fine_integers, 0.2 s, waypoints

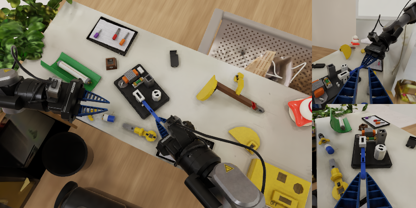R 380 -113 39, 44 74 -50, 86 -51 0, 10. L 349 43 131, 21 -98 3, -98 -20 8, 18. Camera 228 -157 758, 27 10 -96, 35 -94 0
38040,-11332,3923,-20502,-11750,-11859,950,34887,4251,13109,13599,-10177,13206,1813

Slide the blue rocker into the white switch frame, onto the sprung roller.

38480,-10585,3781,-20661,-11771,-11656,0,34881,4252,13111,13599,-10180,13209,1863
